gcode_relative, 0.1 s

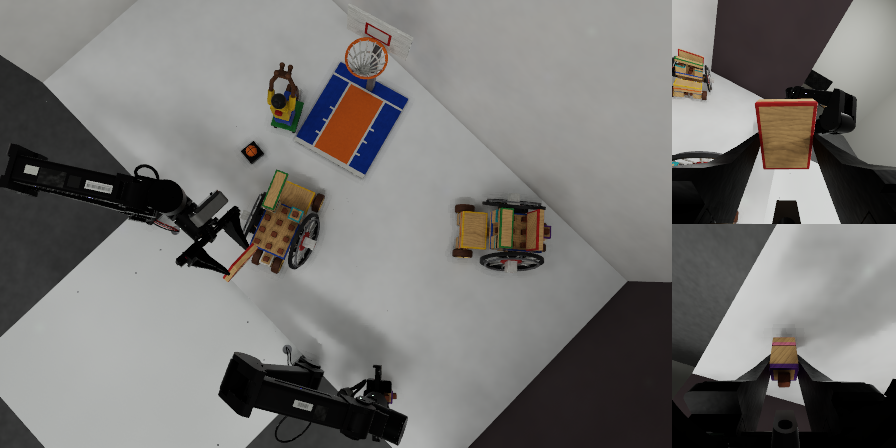R 117 -487 52, 23 -26 -94, 74 67 0, 31. L 120 -20 311, 6 -99 -12, -88 -10 46, 63. Camera 244 -179 1233, 8 7 -99, 71 -70 0

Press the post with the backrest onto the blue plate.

T1 G91 G1 X16.0 Y11.3 Z7.4 A-0.2 B-1.3 C8.4 S0.0
T2 G91 G1 X10.3 Y-23.7 Z-11.1 A3.7 B6.7 C4.2 S22.2
